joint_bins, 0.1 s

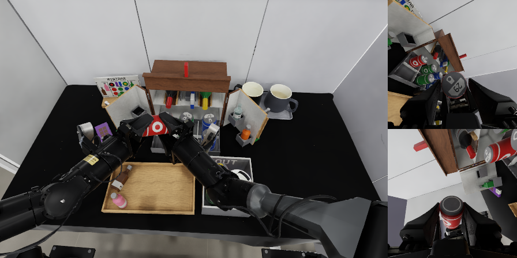R joints 51 95 -43 9 -50 102, 315 34 232, 73 68 7, -17 28 -95, 50. L joints -52 66 -35 -49 -25 -29, 296 78 248, 85 -50 -18, 0 -35 94, 60. Camera 21 -49 638, 57 1 -82, 2 -100 0

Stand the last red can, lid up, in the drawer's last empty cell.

128 128 128 128 128 128 111 128 128 128 127 129 129 132
